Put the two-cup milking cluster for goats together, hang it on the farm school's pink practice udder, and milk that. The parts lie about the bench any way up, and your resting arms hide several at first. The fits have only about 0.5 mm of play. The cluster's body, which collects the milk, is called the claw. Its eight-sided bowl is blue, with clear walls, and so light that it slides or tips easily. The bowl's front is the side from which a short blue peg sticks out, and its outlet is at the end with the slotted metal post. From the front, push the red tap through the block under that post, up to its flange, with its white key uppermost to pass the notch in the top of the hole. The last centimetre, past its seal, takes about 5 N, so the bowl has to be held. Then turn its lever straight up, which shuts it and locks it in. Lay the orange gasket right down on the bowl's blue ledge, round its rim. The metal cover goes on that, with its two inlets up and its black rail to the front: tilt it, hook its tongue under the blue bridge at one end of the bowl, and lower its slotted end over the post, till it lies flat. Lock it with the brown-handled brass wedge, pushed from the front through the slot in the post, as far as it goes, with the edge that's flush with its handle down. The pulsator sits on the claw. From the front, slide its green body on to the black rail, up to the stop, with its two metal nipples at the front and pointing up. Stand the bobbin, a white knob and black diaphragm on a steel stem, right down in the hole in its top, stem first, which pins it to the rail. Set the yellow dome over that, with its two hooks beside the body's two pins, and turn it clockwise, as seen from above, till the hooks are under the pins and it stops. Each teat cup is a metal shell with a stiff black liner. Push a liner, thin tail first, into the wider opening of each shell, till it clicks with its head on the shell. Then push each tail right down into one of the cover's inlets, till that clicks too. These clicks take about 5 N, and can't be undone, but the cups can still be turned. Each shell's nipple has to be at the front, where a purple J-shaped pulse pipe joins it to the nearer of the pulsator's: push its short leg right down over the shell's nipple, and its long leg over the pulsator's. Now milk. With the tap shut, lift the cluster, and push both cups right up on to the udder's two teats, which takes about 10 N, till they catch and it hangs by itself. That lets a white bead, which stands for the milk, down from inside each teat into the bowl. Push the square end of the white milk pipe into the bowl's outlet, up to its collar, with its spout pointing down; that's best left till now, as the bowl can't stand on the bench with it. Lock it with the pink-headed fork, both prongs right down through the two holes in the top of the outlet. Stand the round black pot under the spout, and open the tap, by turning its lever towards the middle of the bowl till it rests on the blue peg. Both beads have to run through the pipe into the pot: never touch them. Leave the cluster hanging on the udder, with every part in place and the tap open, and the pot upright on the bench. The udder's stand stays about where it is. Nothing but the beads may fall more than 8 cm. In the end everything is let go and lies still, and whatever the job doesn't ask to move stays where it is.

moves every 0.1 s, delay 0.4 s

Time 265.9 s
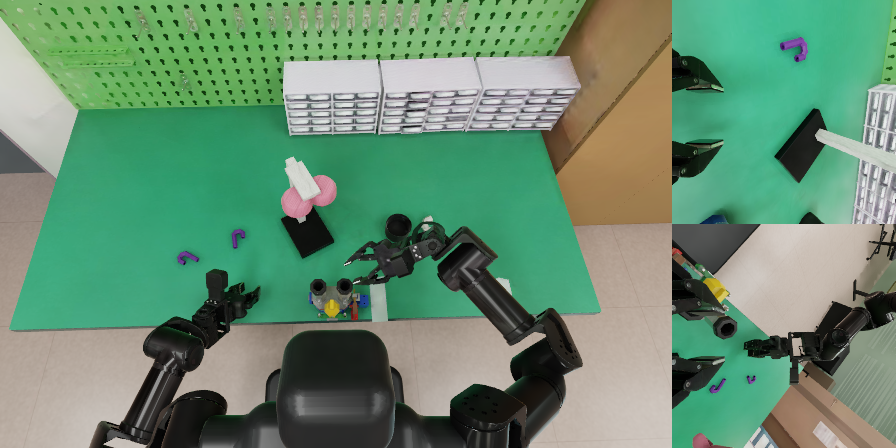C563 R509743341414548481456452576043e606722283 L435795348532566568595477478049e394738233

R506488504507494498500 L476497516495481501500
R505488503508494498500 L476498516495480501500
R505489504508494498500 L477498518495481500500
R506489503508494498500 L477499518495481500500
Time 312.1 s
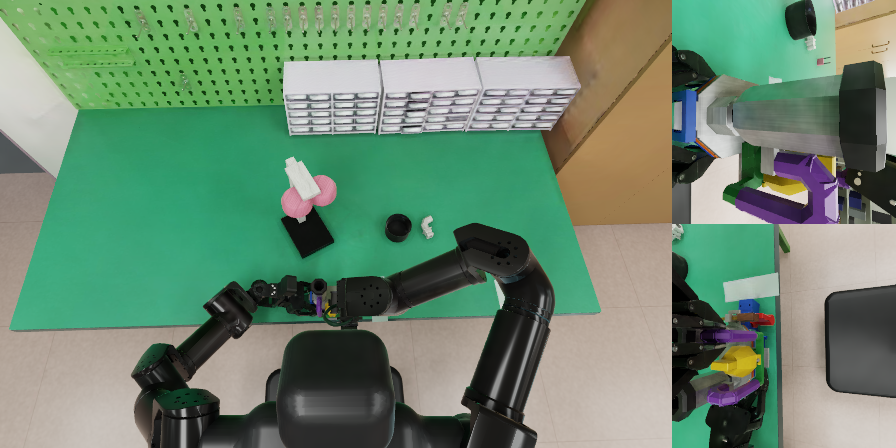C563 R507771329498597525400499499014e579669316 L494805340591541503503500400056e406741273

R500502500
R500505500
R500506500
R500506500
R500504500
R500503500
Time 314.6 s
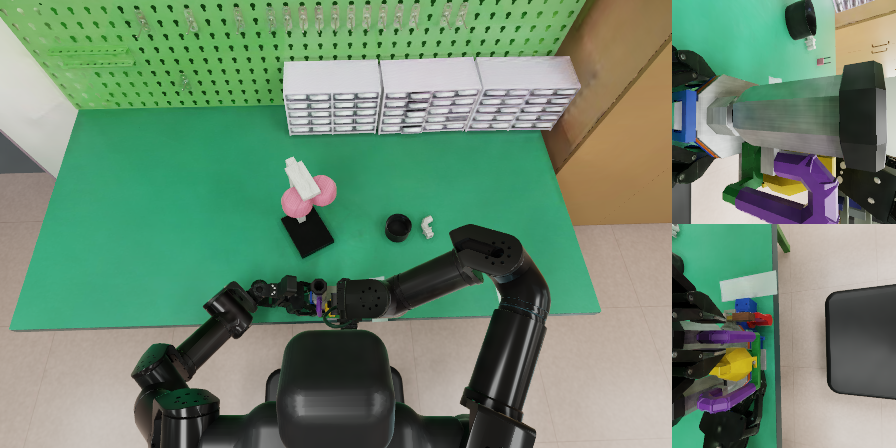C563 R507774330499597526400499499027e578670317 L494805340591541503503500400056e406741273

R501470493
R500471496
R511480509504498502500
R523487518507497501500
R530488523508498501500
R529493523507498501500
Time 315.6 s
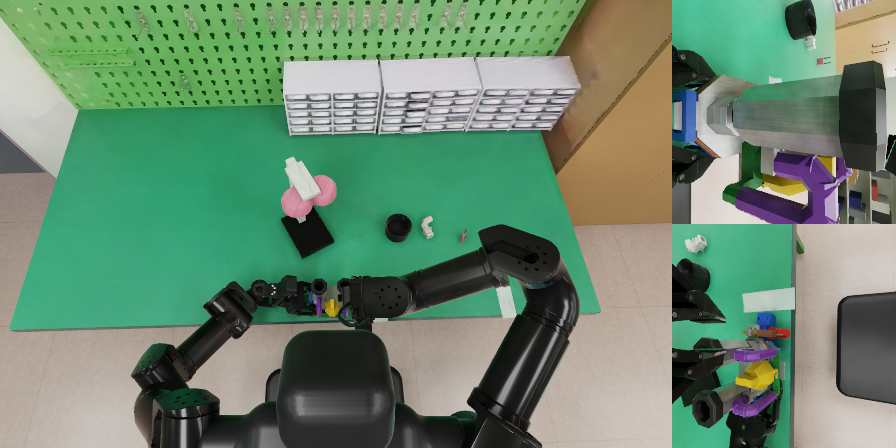C563 R514763333496594533400498495027e588662311 L494805340591541503503500400056e406741273

R527503521506499501500e521506486
R526505520506499501509 L500492501
R527507522507498501509 L499483501
R526507519506499501506 L499480502
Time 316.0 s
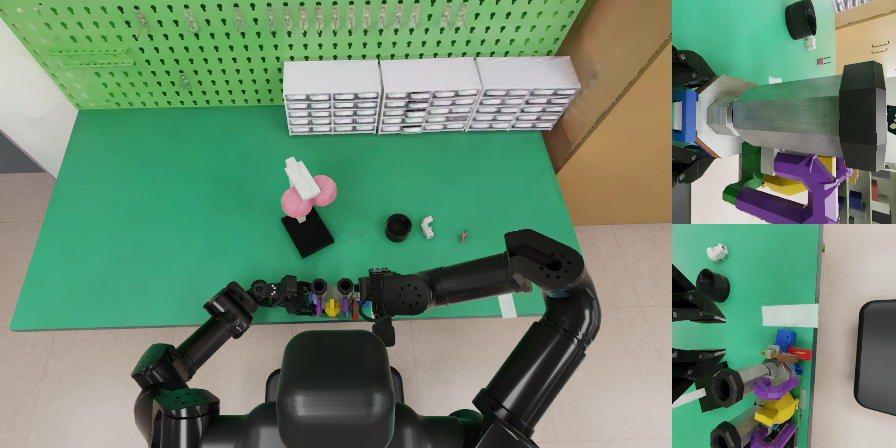C563 R524763342493591542401497490027e596661306 L494805340591541503503500400056e406741273

R526508520506499501507 L499475514501496498490
R528510522506498501506 L499472524502493497490
R526509519505499500500 L498473524502494497490
R526511518506499500505 L497476526502493498490
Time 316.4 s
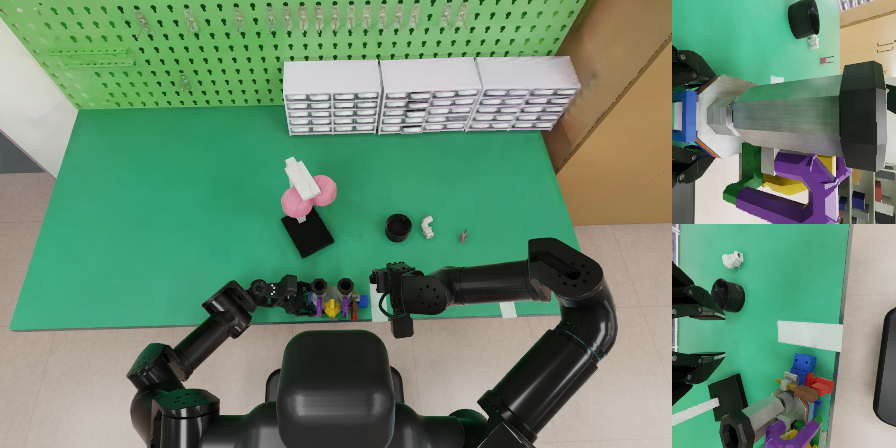C563 R533766351490586550401496486035e603663301 L493804339590544502503498400056e404740273

R526513520507498501505 L496477530502492498490
R526514516505499500500 L497478528502493497490
R525515516505499500500 L497480529503492497490
R526516519506498501500 L497483532502491498490
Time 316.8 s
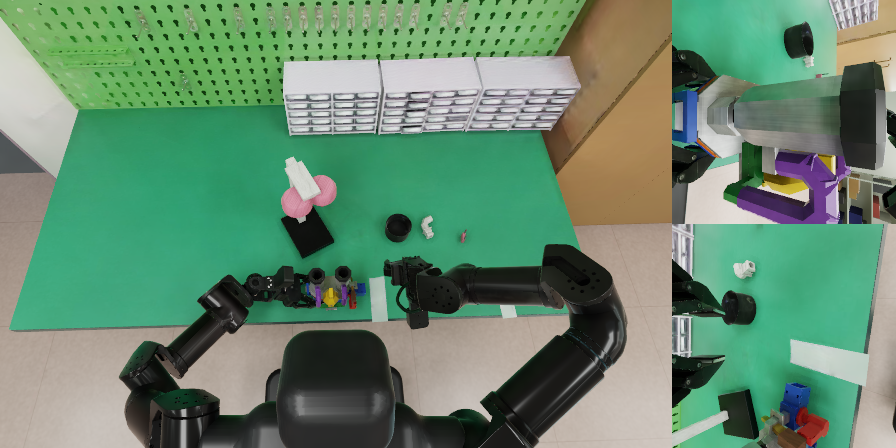C563 R542769359486581557402496482041e608665298 L491798346590543510512498401056e401738273

R525516516504499500500e508516495 L497484529502492498490
R525517515504499500500e506517496 L497485531503492497490
R524519518506498501500 L496488533502491497490
R524519514505499500500 L497488530502492498490
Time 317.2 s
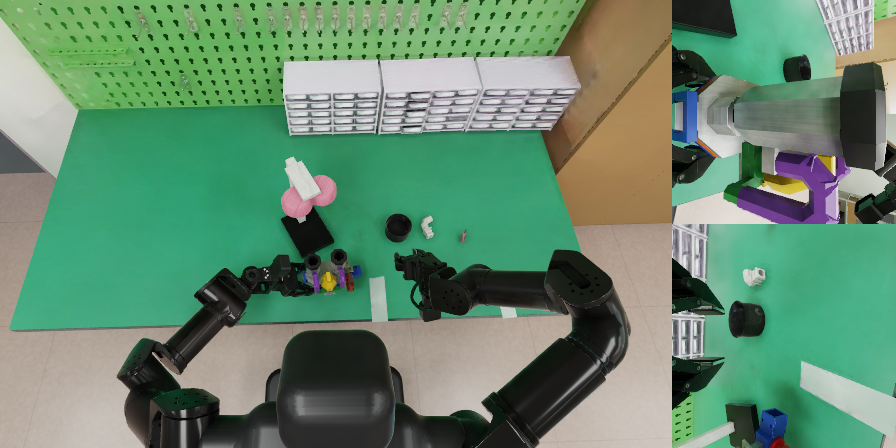C563 R551773367483576563403497477045e610669296 L488794356588543520523499403056e401738274

R523521512504499500500 L497489531502492498490
R523522516505498501500 L497493534502491497490
R521521513504498500500 L497493530502492497490
R520522512504498500500 L497491527503494498490
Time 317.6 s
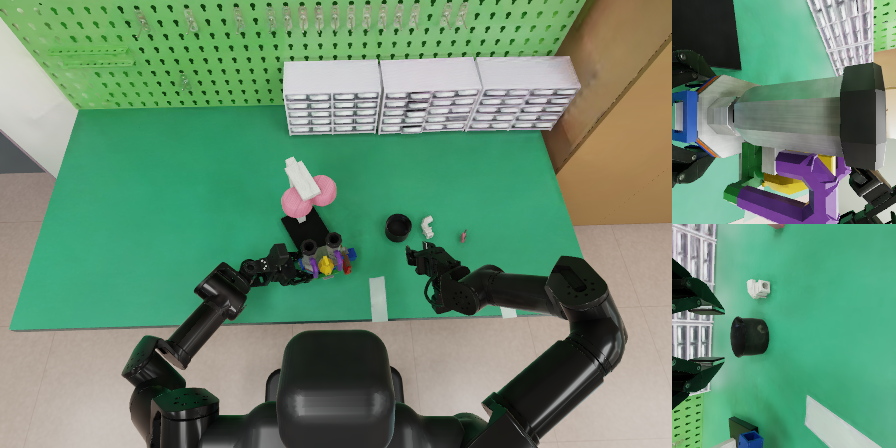C563 R560779375480570569403498474045e612676296 L485794367585543531535499406056e403738276

R518521514505497500500 L497489527503495498490
R519521512504498500500 L497488526503495498490
R510514506 L499487518503497498490
R508512505502499500500 L501485512503499497490
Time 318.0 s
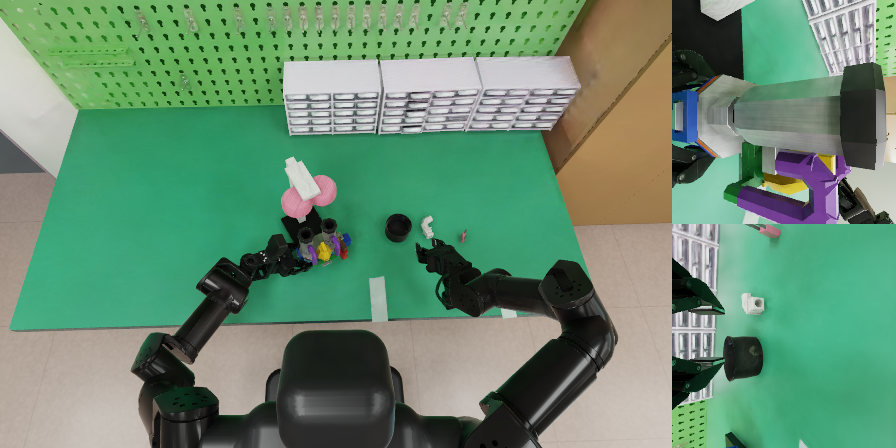C563 R568786381477565573404498472045e611682297 L482795376581543540545499411056e407739279

R506510507 L500484511502500498490
R508511506502499500500 L500483511502500498490
R506508505 L501483511503500498490
R505508503501499500500 L501485509503500497490
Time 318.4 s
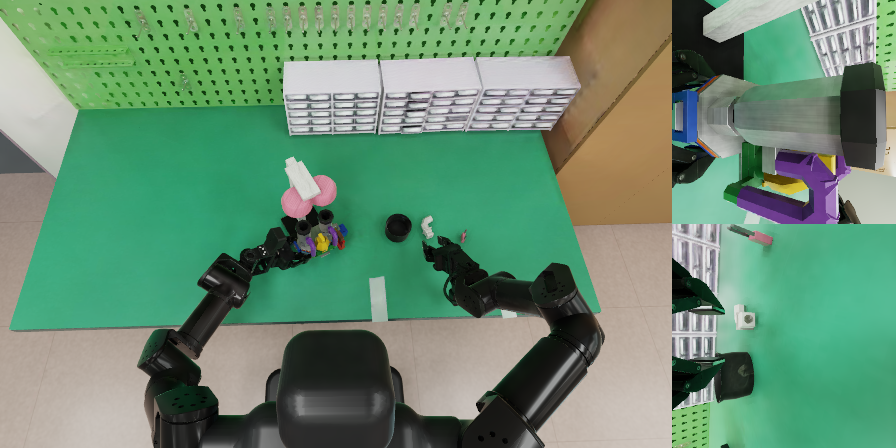C563 R574793386475561575405499469045e609689298 L480796383578543545550500413056e410739282

R504506503 L502485508502500497490
R504506503502500500500 L502485508502500498490
R504505504 L502484509502500498490
R503507503501499500500 L502484509503501498490
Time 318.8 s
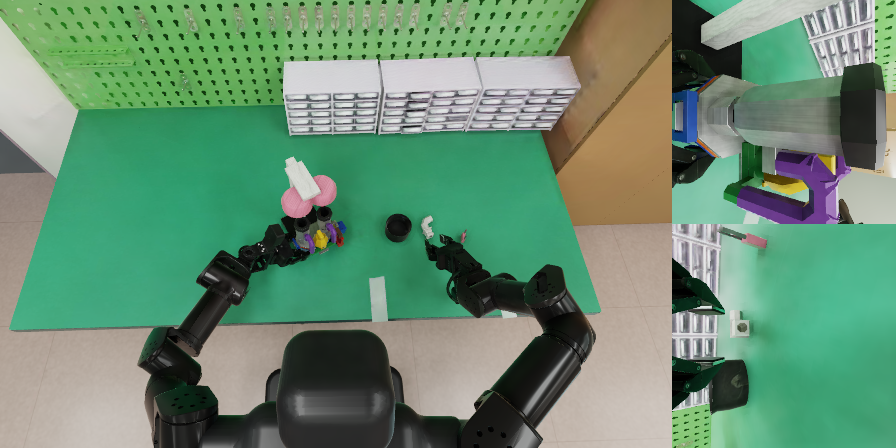C563 R577796388474559577405500468045e608693299 L479795385578543545550500414056e410739283

R502504503 L502485508503501498490
R501502501 L502487506502500498490
L503487505502500498490
L503487505502500498490
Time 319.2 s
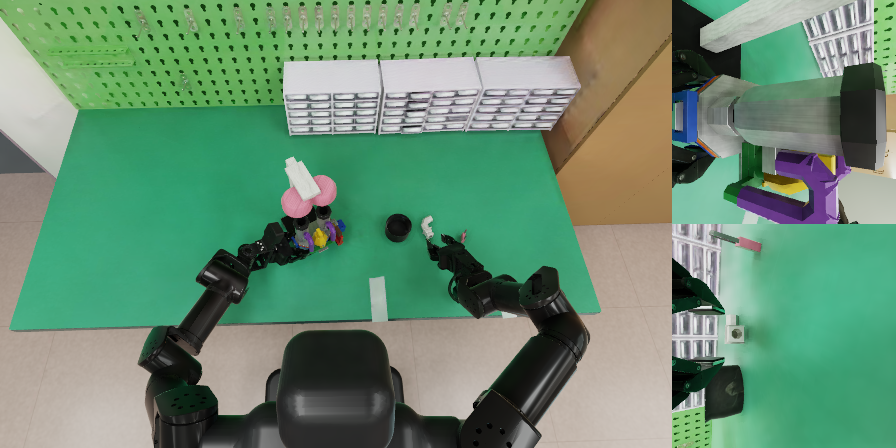C563 R579798390473557578405500468045e607696299 L479794386578543545550500414056e410738284

L501490504
L500494503
L500497502
L500498501
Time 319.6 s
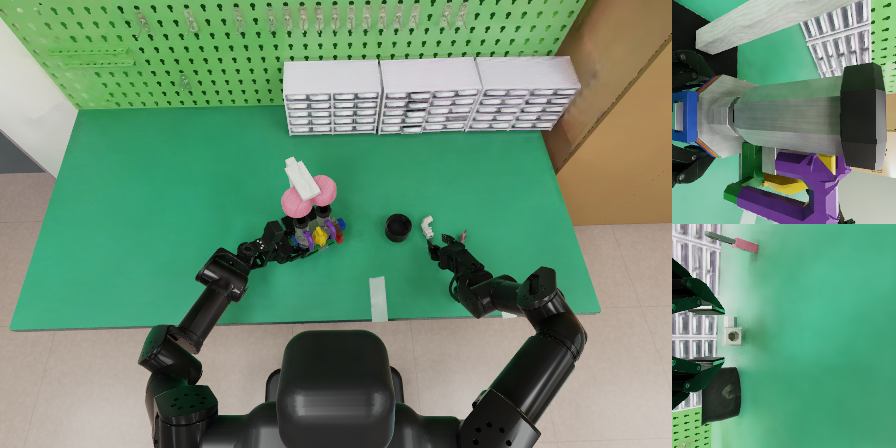C563 R579799390473557578406500467045e606697299 L479792386578542545550500413056e410738284

hold
hold
hold
L500498501501501499490
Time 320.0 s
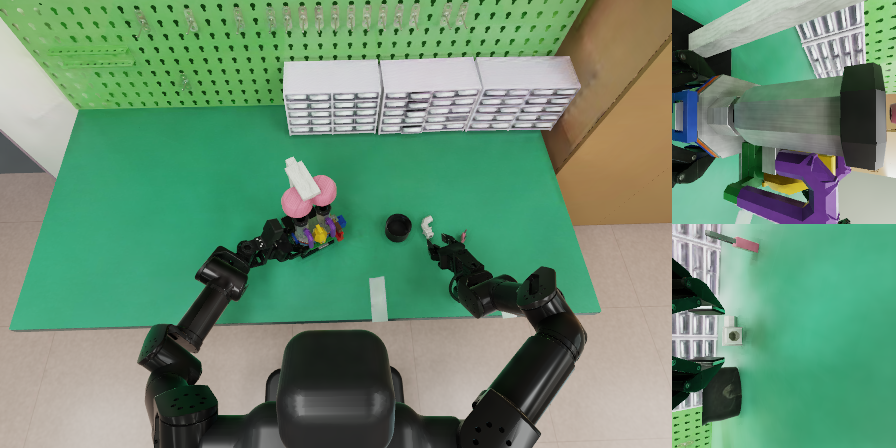C563 R579799390473557578406500467045e606697299 L479790387579541546550500413056e410738284

L500496501
L501495501
L501494500
L500492501
L499492501
L500491501
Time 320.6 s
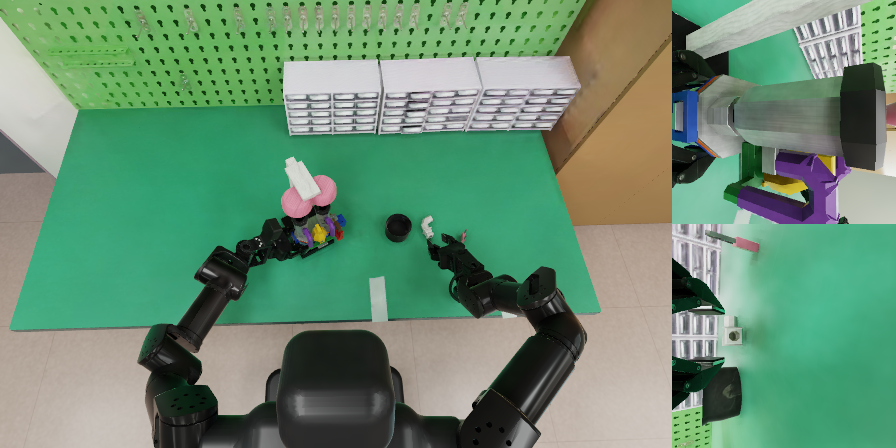C563 R579799390473557578406500467045e606697299 L479789388579540546550501413056e410738285

L500491500
L500494500
L500498500
hold
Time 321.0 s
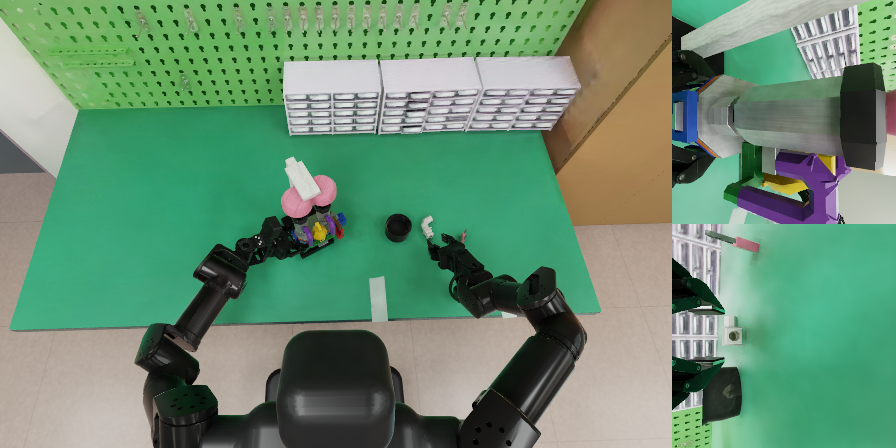C563 R579799390473557578406500467045e606697299 L479786388580540546549501413056e409737284

hold
L500496500
L500492500
L500488500
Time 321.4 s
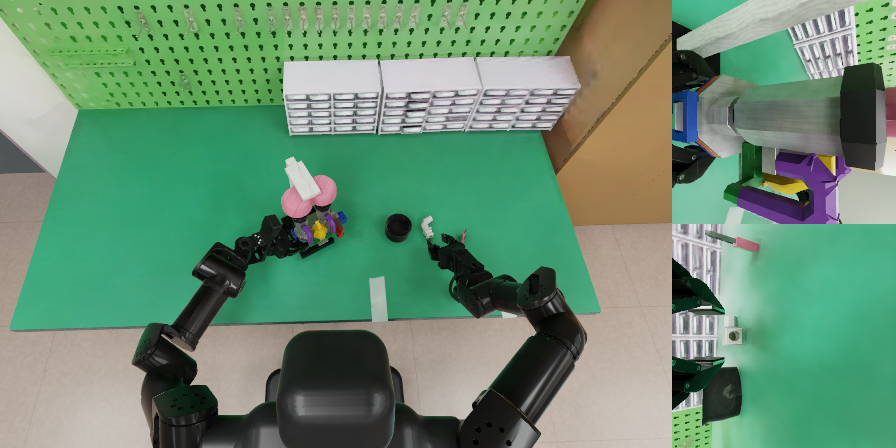C563 R579799390473557578406500467045e606697299 L479784388580540546549501413056e408736284

L500487501
L500487501
L501485501
L501484502
L501483502
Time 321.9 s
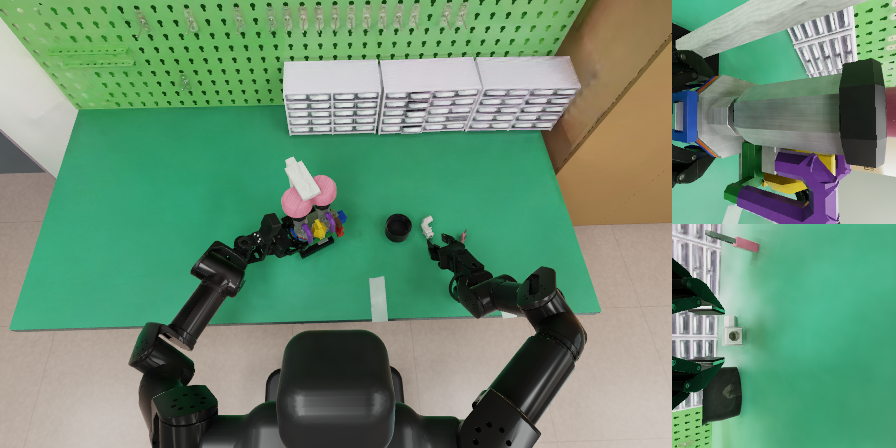C563 R579799390473557578406500467045e606697299 L479782387579541545550500413056e407736284

L502487502
L502492502
L502493502
L502493502
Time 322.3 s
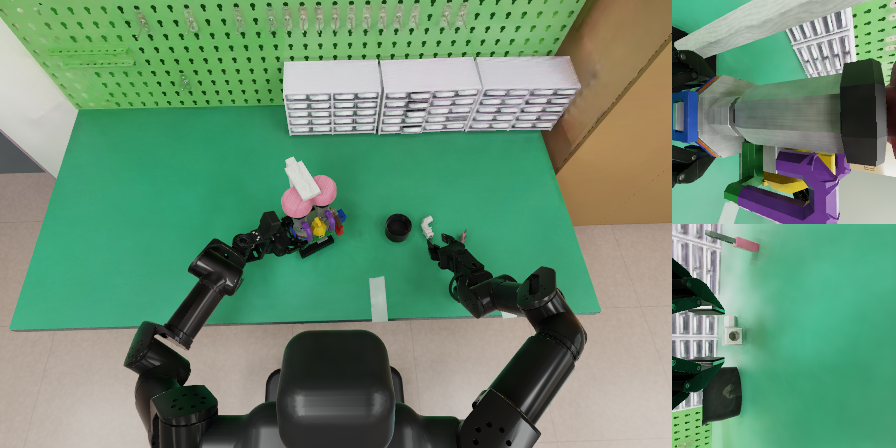C563 R579799390473557578406500467045e606697299 L479779387579541545550500413056e405735283

L502492502
L502493502
L502493502
L502493502
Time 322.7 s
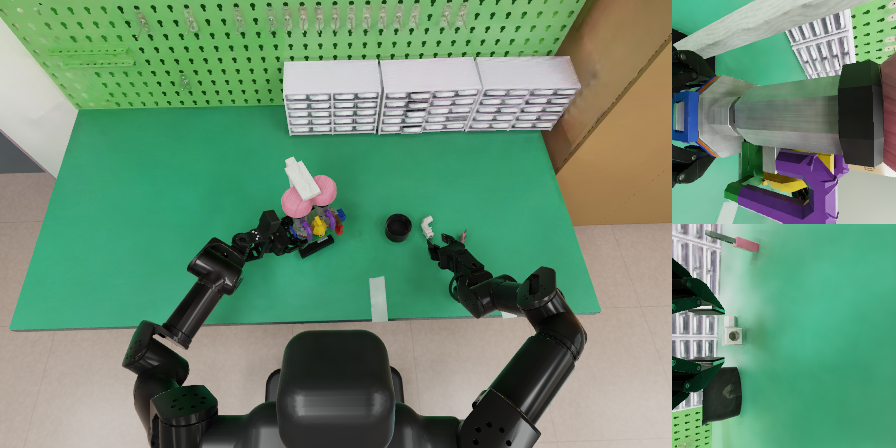C563 R579799390473557578406500467045e606697299 L478778387579542545550500413056e404734283

L502494502
L502494502
L502494502
L502494502
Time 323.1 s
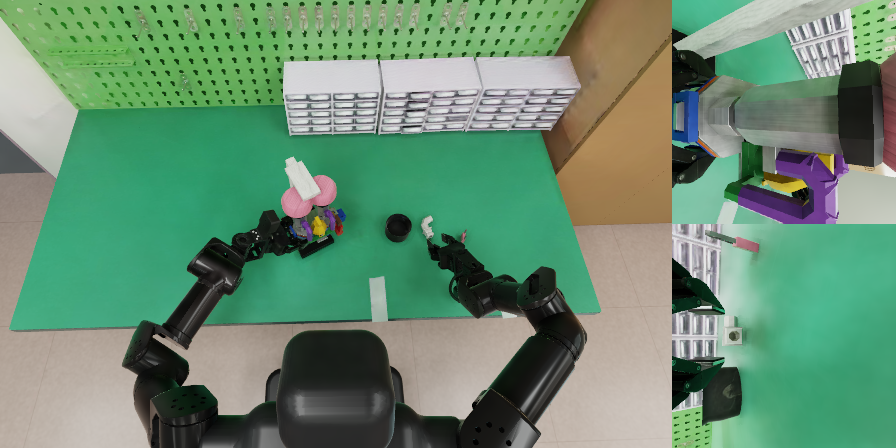C563 R579799390473557578406500467045e606697299 L478778387579542545550500413056e404734283

L502494502
L502494502
L502494502
L502494502
L501496504503500499490
L501499506505501500490
L501500506505501500490
L501502506504500500490
L500504506504500501490
L500506506504500501490
L500505503
L501505500
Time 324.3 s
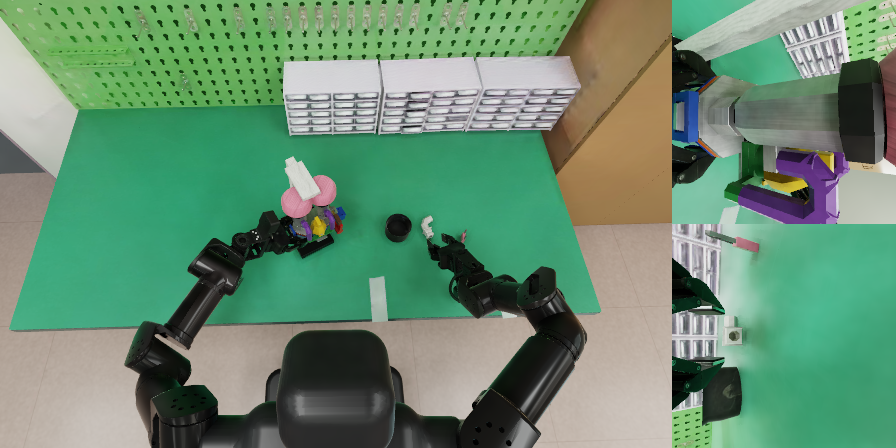C563 R579799390473557578406500467045e606697299 L478778389579539547549505413056e405735284

L500505499
L500505499
L500505499
L501505499
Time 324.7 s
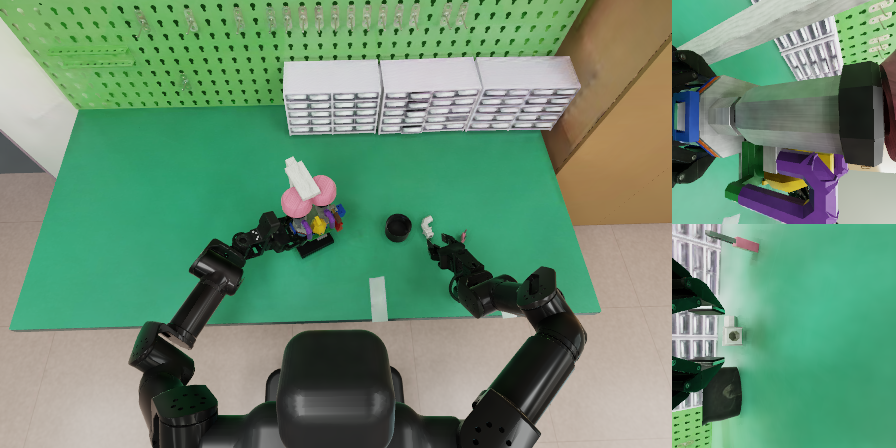C563 R579799390473557578406500467045e606697299 L478778391579537549549509413056e407735284

L500504499
L500504499
L500504499
L500504499
L500504499
L500503499
L500503499
L500503499
L500503499
L499503499
L499503499
L499503499
L499502499
L499502499
L499502499
L499502499
L499502499
L499502499
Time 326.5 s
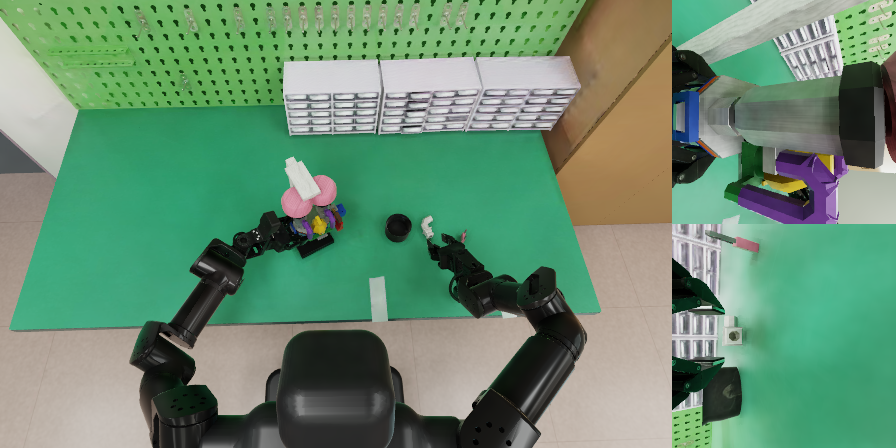C563 R579799390473557578406500467045e606697299 L478778391579537549549509413056e407736285

hold
hold
hold
hold
L500501499500500500517
L500501500500500500517
L500500500500500500514
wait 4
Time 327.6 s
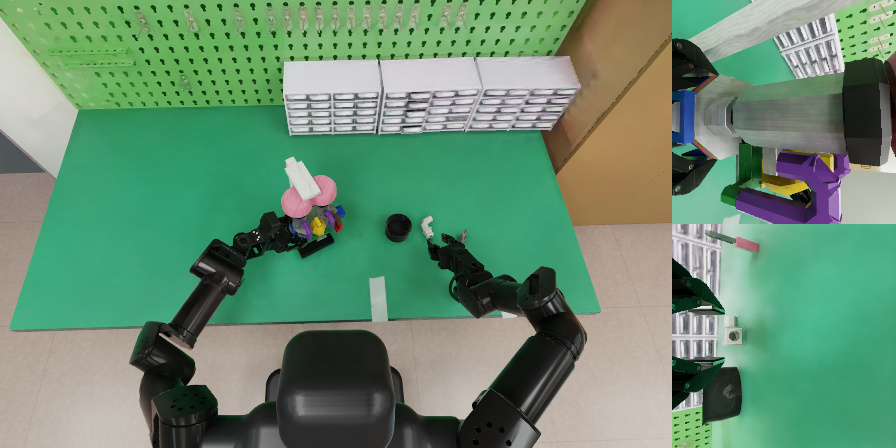C563 R579799390473557578406500467045e606697299 L479779391579537549549509413070e407736284

L487494493
L476489486
L475491488
L477490487502500501500
L475485485505501502500
L470484484506500502500
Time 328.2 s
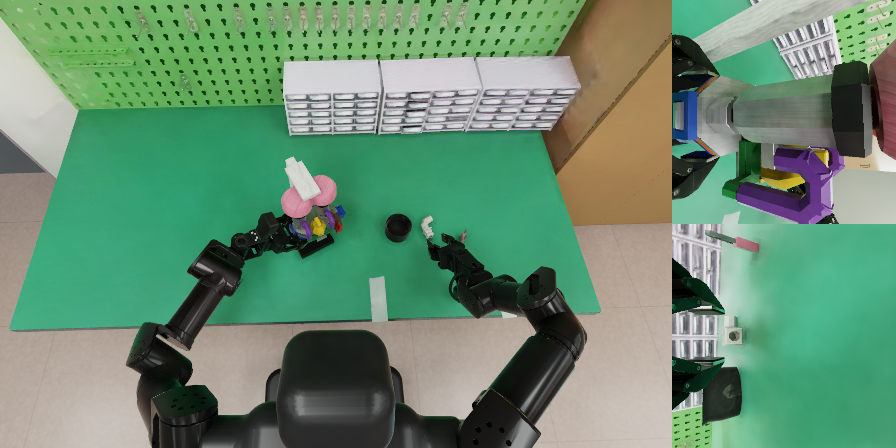C563 R579799390473557578406500467045e606697299 L476777389579537549549509413072e405735283

L472479477511501503500
L473476470515501504500
L494484469515501504491
L515494471514501504491
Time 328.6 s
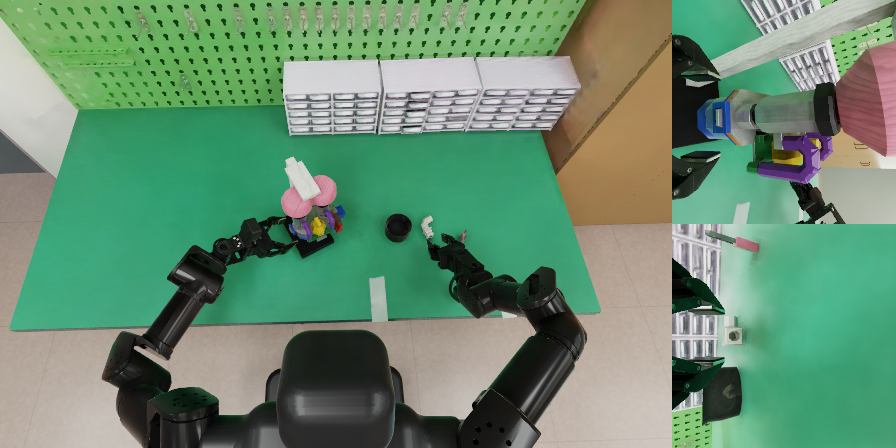C563 R579799390473557578406500467045e606697299 L466771383579536550548514413072e395731276

L525497473511502503493
L526499476510502502488
L530499478510502502490
L533500478509501502493
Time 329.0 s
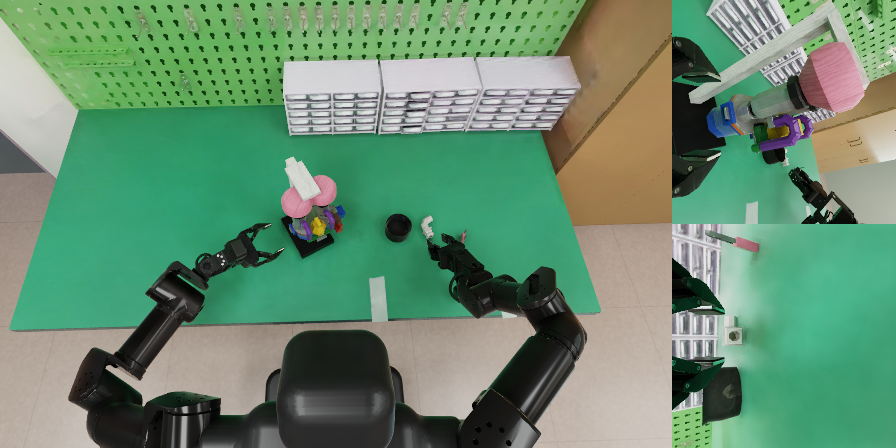C563 R579799390473557578406500467045e606697299 L460762374577529556546535419068e385726265

L522500485506501501500
L523500486506501501491
L528500485508500502491
L536500480509502501494
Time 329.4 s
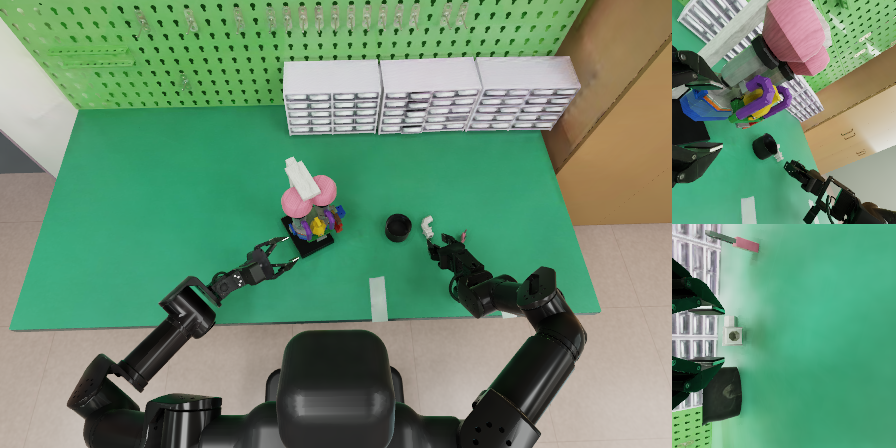C563 R579799390473557578406500467045e606697299 L471761365577523559543550425055e385728261

L523501486506501501500
L522501487505501501500
L528500485508501502500
L535500480509501501500
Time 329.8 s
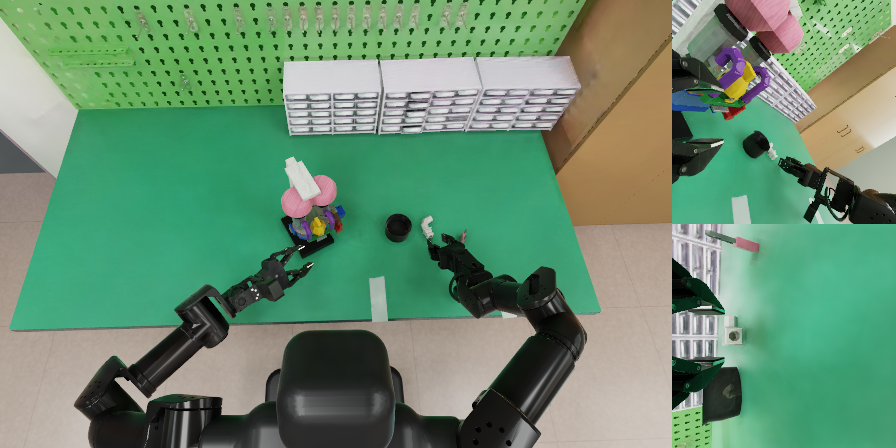C563 R579799390473557578406500467045e606697299 L482761360577519561541560431047e387731260

L523500486505501500500
L523500486505501501500
L527499485509500502500
L533498481509501501500
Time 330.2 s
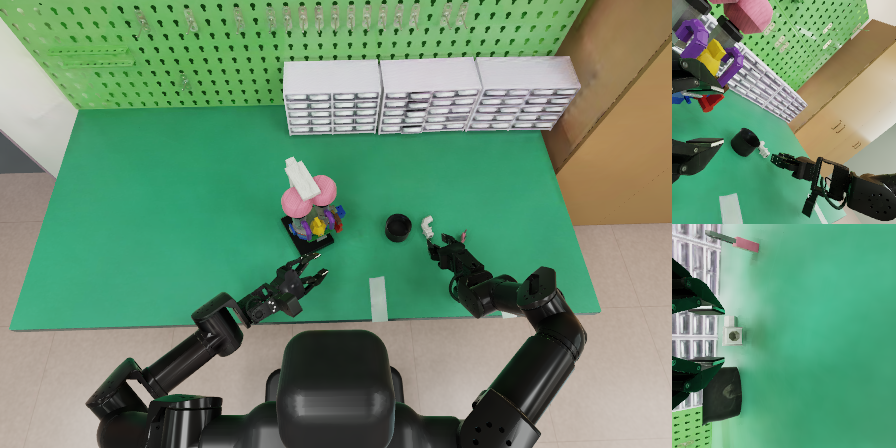C563 R579799390473557578406500467045e606697299 L492761354577514562538569438046e391734259

L523501486505501501500
L519500489504501501500
L517499490505501501500
L517498489505501500500
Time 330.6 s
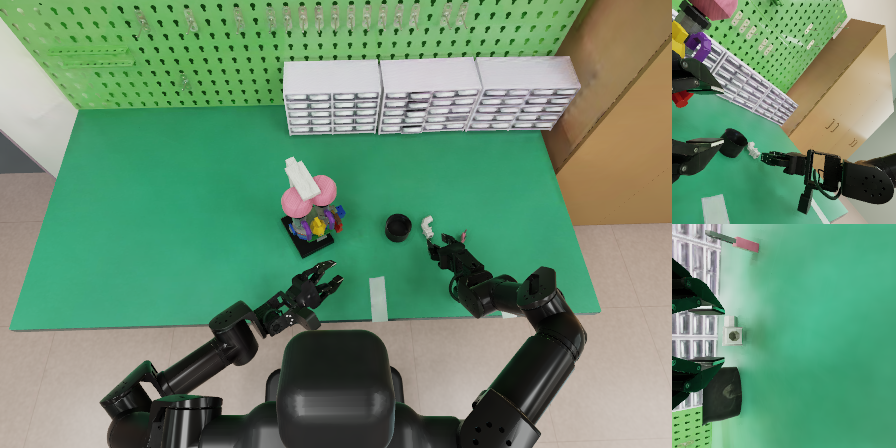C563 R579799390473557578406500467045e606697299 L503760349577509563535576446046e395739259

L513499492504500500500e509507495
L510500493503500501500
L508501494
L507500495502501500500
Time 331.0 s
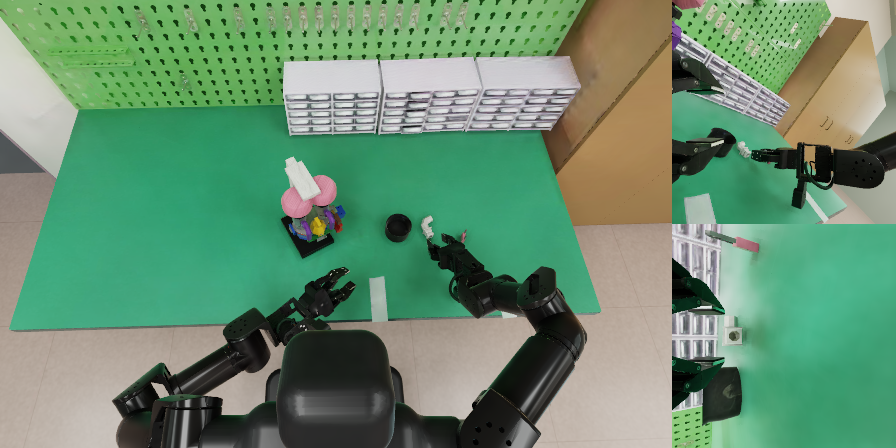C563 R579799390473557578406500467045e606697299 L510760345578506563533581452046e399742258

L508500495
L507500496502500501500
L507499496503500501500
L505499497
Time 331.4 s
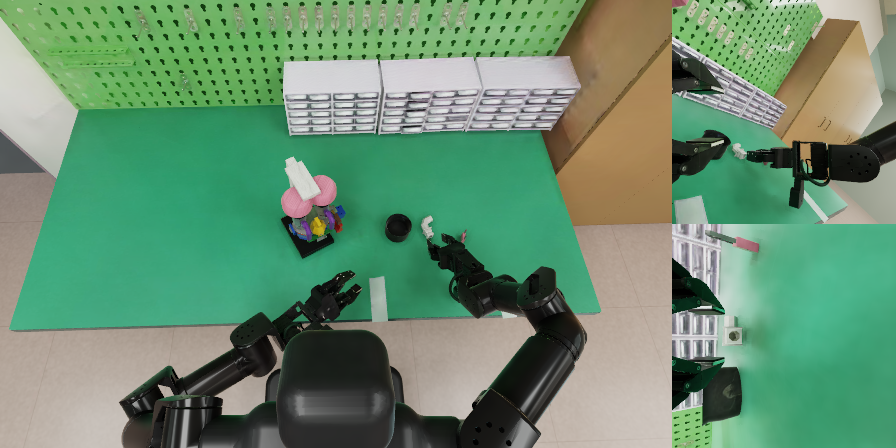C563 R579799390473557578406500467045e606697299 L514760342578504563532583455046e401744257

L502500499
hold
hold
hold
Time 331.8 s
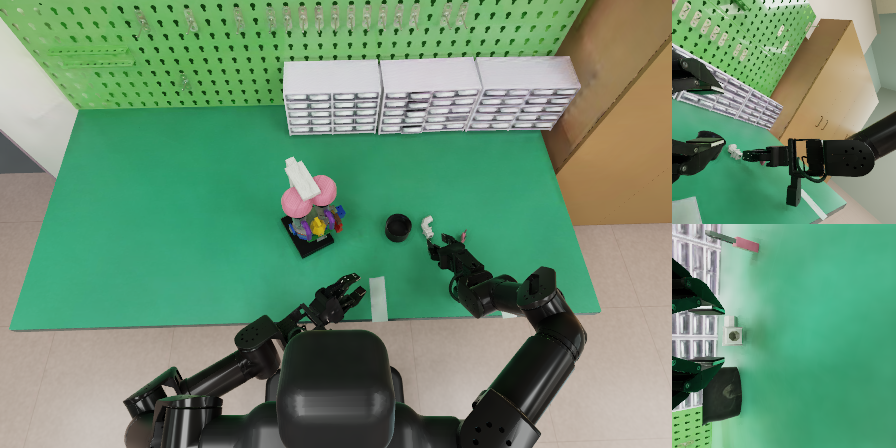C563 R579799390473557578406500467045e606697299 L517760340578502562531585458046e403745257

R498504506
R496508512
R494509513
R496506506
R497505504
R498505505
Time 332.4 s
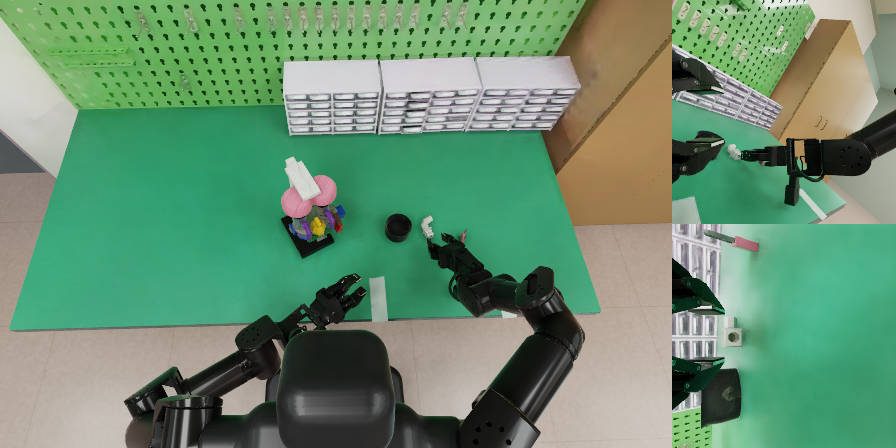C563 R579799392473557578406500467045e605698300 L517760340578502562531585458046e403745257

R497505507
R498505506
R498505505
R497506505
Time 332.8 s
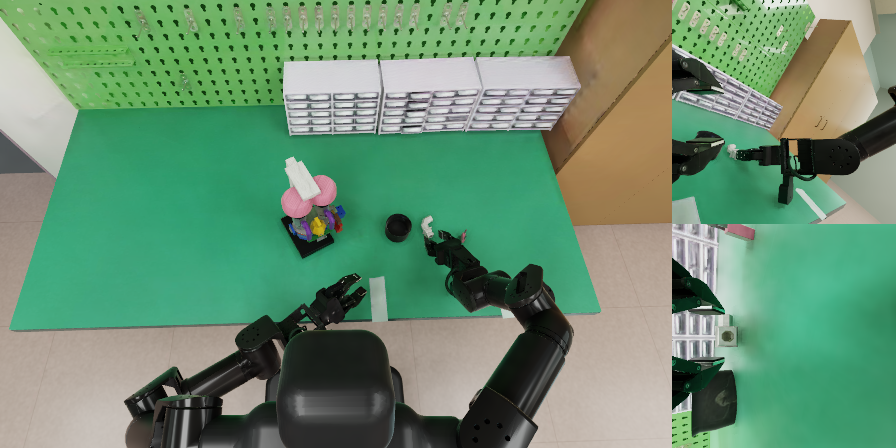C563 R578802395473557578406500467045e602701302 L517760340578502562531585458046e403745257

R497505504
R498503502499499500464
R500501500499500500464
R501500500500500500474
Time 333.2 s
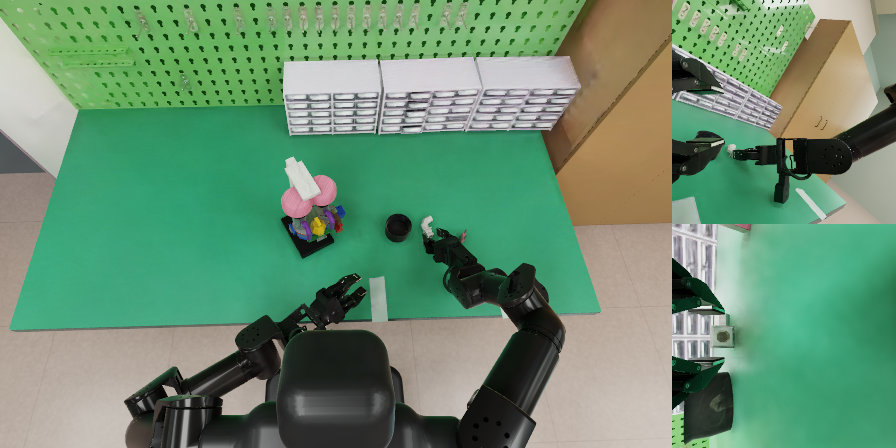C563 R577803398473557578406500467045e599703303 L517760340578502562531585458046e403745257

R501500500500500500488
R501500500500500500488
R501500500500500500488
hold
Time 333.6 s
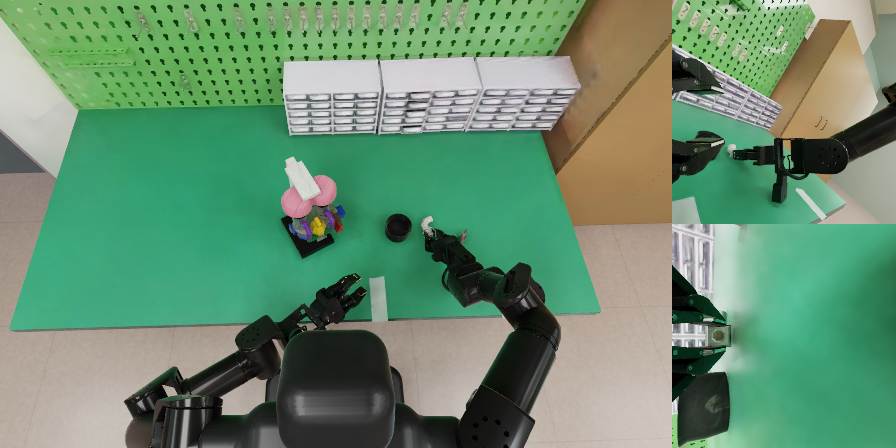C563 R576804398473557577406500466022e598704303 L517760340578502562531585458046e404745257

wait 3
R500485499 L512500509
R499471497499500501490 L524501518
R500464500 L526499520
R496467492497499502490 L514499512
R490473480493498504490 L504500504
R489472476491498506490
R493479487495499504490
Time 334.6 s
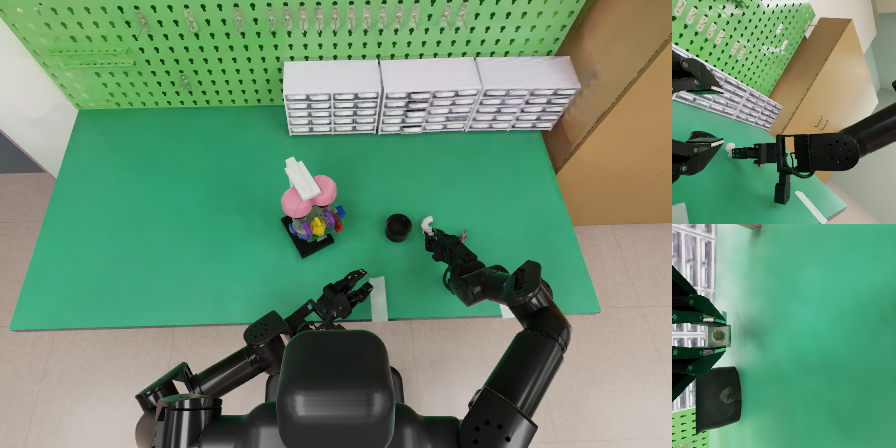C563 R576799397472558576406499466022e602698302 L523760345578502562531585458046e408747260

R492479487496499504490
R488480477492497504490
R487476474491496505490
R491479487496498504490
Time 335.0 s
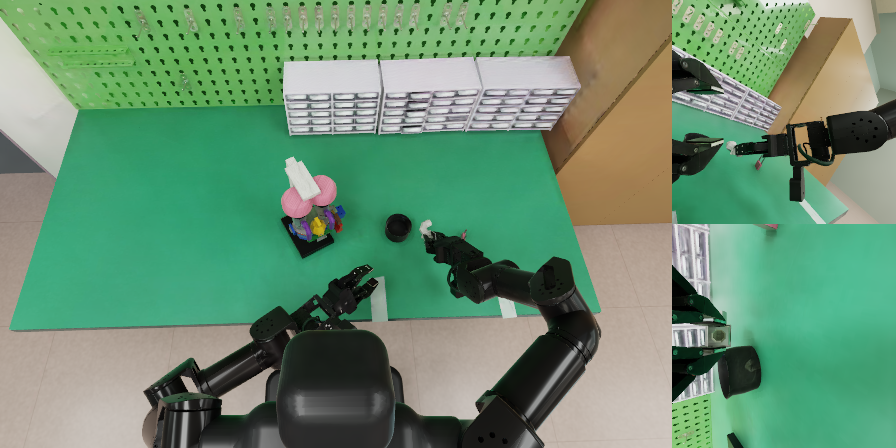C563 R572790389467564569407490464022e609686299 L525760347578502562531585458046e411748262

R490480487496497503490e510489487
R486480478493494503490
R483474477493493505490
R489480488497496503490
